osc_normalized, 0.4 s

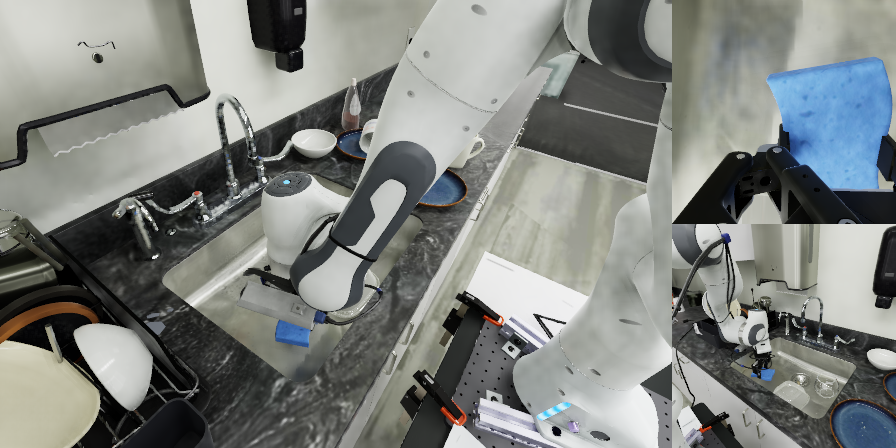R 470 173 -71, -2 1 -100, 96 27 -2, 60. Camera 203 456 543, 42 -63 -66, -81 -59 5

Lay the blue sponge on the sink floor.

[-0.001, 0.018, -0.155, -0.002, -0.004, 0.008, 0.53]
